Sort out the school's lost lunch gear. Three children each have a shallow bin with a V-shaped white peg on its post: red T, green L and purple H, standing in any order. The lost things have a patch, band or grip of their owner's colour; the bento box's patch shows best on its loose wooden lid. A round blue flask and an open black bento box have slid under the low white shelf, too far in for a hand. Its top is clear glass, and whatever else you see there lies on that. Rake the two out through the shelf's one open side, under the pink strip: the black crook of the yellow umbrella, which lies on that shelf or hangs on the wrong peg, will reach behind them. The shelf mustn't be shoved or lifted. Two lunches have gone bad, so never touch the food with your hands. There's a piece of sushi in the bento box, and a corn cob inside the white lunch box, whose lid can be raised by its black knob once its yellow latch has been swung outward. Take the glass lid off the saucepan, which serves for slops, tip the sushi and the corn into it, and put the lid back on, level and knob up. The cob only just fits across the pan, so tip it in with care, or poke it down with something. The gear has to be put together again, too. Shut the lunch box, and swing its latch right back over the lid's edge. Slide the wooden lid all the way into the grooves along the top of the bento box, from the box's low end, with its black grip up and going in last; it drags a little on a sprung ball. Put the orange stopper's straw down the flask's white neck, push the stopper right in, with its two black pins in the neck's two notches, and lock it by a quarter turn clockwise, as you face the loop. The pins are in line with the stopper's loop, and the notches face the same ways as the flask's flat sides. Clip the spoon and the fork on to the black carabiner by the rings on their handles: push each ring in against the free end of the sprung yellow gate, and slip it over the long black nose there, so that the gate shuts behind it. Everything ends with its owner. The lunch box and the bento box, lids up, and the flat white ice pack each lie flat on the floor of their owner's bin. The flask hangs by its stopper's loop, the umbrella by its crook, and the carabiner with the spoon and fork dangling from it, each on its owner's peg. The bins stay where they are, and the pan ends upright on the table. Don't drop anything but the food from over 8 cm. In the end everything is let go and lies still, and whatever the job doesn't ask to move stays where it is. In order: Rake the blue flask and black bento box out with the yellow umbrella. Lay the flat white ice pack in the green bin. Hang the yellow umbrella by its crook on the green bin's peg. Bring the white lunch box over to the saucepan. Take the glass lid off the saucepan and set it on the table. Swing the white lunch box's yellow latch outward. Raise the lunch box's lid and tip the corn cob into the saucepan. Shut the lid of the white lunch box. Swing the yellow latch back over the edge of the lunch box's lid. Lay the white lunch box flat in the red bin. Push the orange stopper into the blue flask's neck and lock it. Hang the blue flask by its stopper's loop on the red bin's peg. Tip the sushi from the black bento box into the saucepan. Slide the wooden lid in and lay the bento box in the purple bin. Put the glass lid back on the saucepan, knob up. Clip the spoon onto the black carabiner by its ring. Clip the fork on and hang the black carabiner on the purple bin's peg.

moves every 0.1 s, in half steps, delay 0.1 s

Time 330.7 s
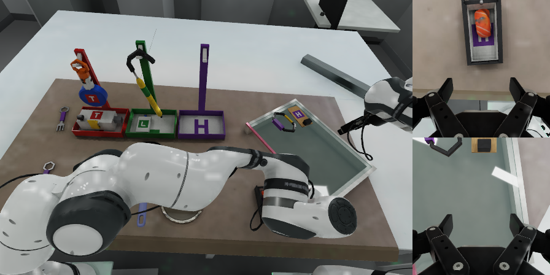C555 R646662375490597523592500539080e607567253 L571691298498598522600502499088e455602287

L512478547509486496500
L512478547509486496500
L512478547509486496500
L511482539507488495500
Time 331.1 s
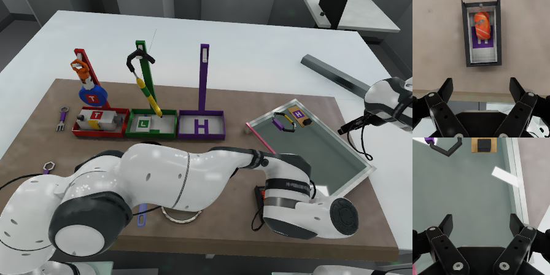C555 R646662375490597523592500539080e607567253 L572690300498597524600502501088e455602287

L508490525503492497500
L504496511
hold
hold
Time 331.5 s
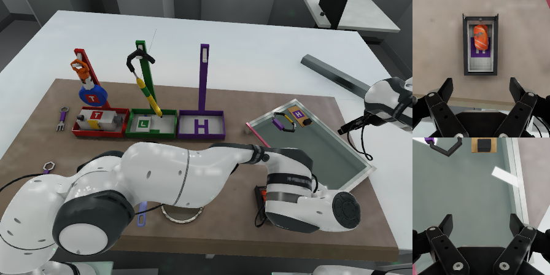C555 R646662375490597523592500539080e607567253 L573688304498597526600500506088e456603287

L498500494
L498498494
L499498496
hold
